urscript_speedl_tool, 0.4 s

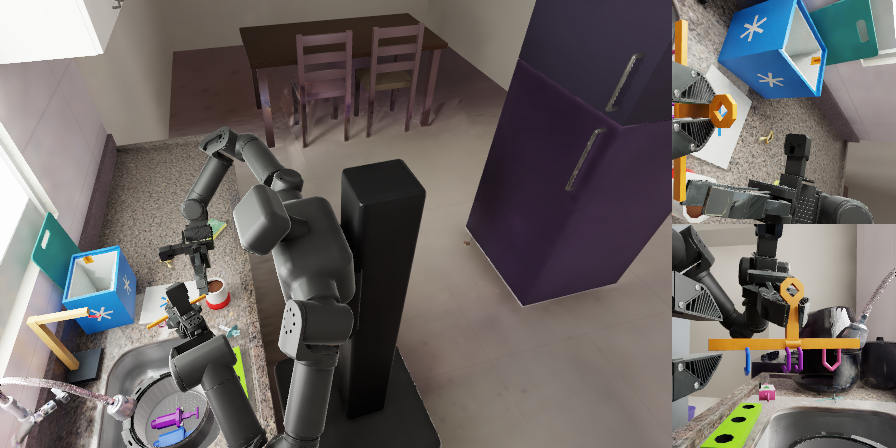R -404 984 748, 29 0 -96, -1 100 0, 31. L -457 949 671, -59 42 69, 77 1 64, 14. Camera 1164, 0 69 73, 100 0 0

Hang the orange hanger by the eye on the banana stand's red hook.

speedl(in_tool([-0.017, -0.010, -0.050, 0.00, 0.00, 0.00]), a=5) # right
rq_move(179) # right
speedl(in_tool([0.008, -0.046, 0.016, 0.31, 0.00, -0.13]), a=5) # left
rq_move(254) # left
